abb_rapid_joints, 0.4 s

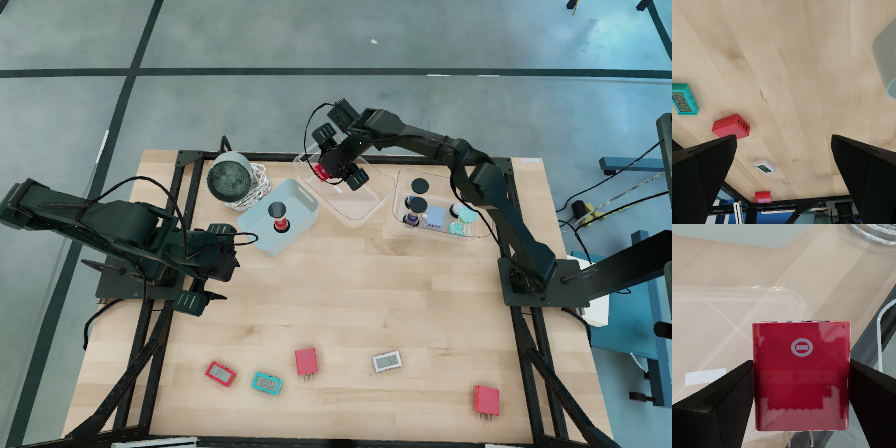R joints -33 142 126 -46 -16 -78, 299 50 74, 3 53 -85, 67 61 41, 48. L joints -13 55 53 -62 0 0, -53 251 175, -10 -41 -90, 97 -25 0, 69. Camera -262 24 935, 41 0 -91, 2 -100 1
T_ROB_R: MoveAbsJ [-32.8,141.8,126.1,-45.9,-15.9,-77.7], vmax, fine, tool0;
T_ROB_R: g_MoveTo 47.8;
T_ROB_L: MoveAbsJ [-12.9,55.3,52.6,-62.1,0.0,0.4], vmax, fine, tool0;
T_ROB_L: g_MoveTo 69.2;

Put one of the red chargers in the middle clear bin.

T_ROB_R: MoveAbsJ [-33.1,145.7,126.7,-44.0,-16.4,-80.1], vmax, fine, tool0;
T_ROB_R: g_MoveTo 4.5;
T_ROB_L: g_MoveTo 69.8;
